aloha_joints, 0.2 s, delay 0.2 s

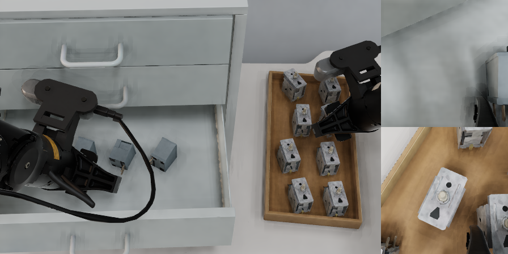R joints -1 139 -98 24 28 -42, 552 -245 43, 45 21 -87, 41 -91 -1, 41. L joints -29 114 -65 6 19 -7, 418 134 118, 47 -17 -87, -35 -94 -1, 32. Camera -1 -3 765, 60 -1 -80, -1 -100 1
[-0.507, 1.981, -1.142, 0.105, 0.336, -0.126, 0.32, -0.016, 2.421, -1.711, 0.411, 0.482, -0.724, 0.41]

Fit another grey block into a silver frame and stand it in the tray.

[-0.505, 1.978, -1.150, 0.099, 0.333, -0.114, 0.33, -0.010, 2.418, -1.712, 0.418, 0.478, -0.736, 0.42]
